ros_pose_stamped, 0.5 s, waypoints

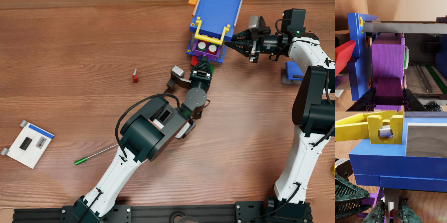R 502 -160 142, 23 96 -17, 97 -23 1, 12. L 471 -85 78, 97 -26 0, -1 0 100, 22. Camera 18 46 899, 33 -1 -95, -3 -100 0
right_pose: {position: {x: 0.5023, y: -0.1598, z: 0.1424}, orientation: {x: -0.598, y: -0.477, z: -0.507, w: 0.397}}
right_gripper: {position: 0.0119}
left_pose: {position: {x: 0.4709, y: -0.0847, z: 0.0785}, orientation: {x: 0.560, y: 0.429, z: 0.433, w: 0.561}}
left_gripper: {position: 0.0220}

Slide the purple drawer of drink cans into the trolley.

right_pose: {position: {x: 0.5022, y: -0.1597, z: 0.1424}, orientation: {x: -0.598, y: -0.477, z: -0.507, w: 0.397}}
right_gripper: {position: 0.0004}
left_pose: {position: {x: 0.4920, y: -0.0913, z: 0.0788}, orientation: {x: 0.561, y: 0.427, z: 0.432, w: 0.562}}
left_gripper: {position: 0.0105}
